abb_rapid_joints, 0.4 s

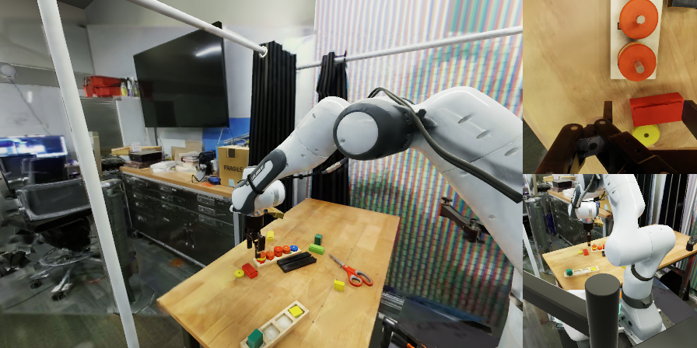R joints 3 41 -7 -95 9 137 -83, 684 -32 70, 2 1 -100, -96 28 -2, 65. Camera 134 461 563, 69 -68 -23, -70 -71 -1
MoveAbsJ [3.0,41.1,-6.9,-95.5,8.8,136.8,-82.9], vmax, fine, tool0;
g_MoveTo 65.1;

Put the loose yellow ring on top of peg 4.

MoveAbsJ [8.9,44.6,-6.5,-91.0,7.1,134.2,-74.6], vmax, fine, tool0;
